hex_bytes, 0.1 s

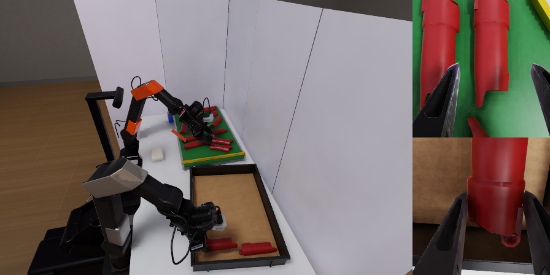R 0 722 375, 40 92 5, 12 0 -99, 40. L 29 676 909, 73 66 -18, -23 -1 -97, 56. Camera 781, 0 59 81, 100 0 0

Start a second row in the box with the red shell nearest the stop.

8027EF7ED7FF8087FDFFF8057F57F37FB7F7804669
